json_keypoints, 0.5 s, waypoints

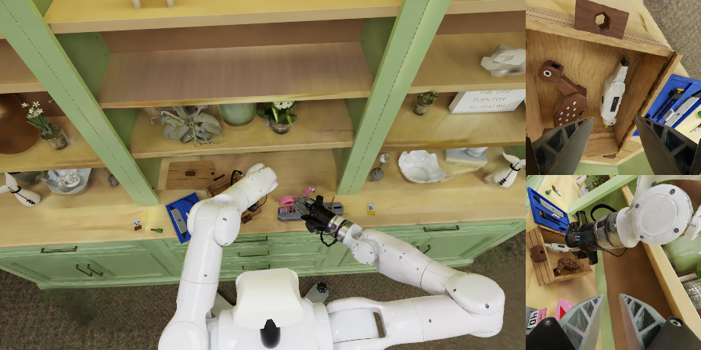R 444 -132 251, 70 69 -19, 41 -16 90, 19. L 544 123 98, 21 44 -87, -67 72 20, 44. Camera -85 4 1265, 54 -2 -84, -7 -100 -2
{"right": {"points": [360.4, -215.0, 273.3, 435.9, -128.5, 233.4, 451.7, -134.9, 268.4]}, "left": {"points": [519.5, 70.7, 202.5, 523.0, 146.2, 104.0, 565.7, 100.4, 91.2]}}

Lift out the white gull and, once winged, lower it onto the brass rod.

{"right": {"points": [360.3, -215.2, 273.2, 435.6, -128.6, 232.8, 451.8, -135.2, 268.6]}, "left": {"points": [520.6, 70.8, 175.1, 527.1, 149.1, 78.8, 565.5, 99.6, 62.9]}}
